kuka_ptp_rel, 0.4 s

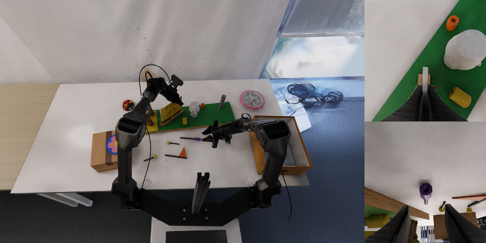R joints 15 111 -50 79 46 47, 305 -68 47, 9 73 -68, -99 13 1, 37. L joints -19 120 -108 -20 58 39, 478 81 162, 31 -38 -87, -76 -65 1, 5. Camera -196 46 966, 55 1 -84, 0 -100 -1

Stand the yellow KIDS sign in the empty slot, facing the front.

R: GRIP(37.0)
L: PTP_REL {A1 0.07, A2 -0.02, A3 0.05, A4 -0.04, A5 -0.02, A6 0.09}
L: GRIP(0.0)
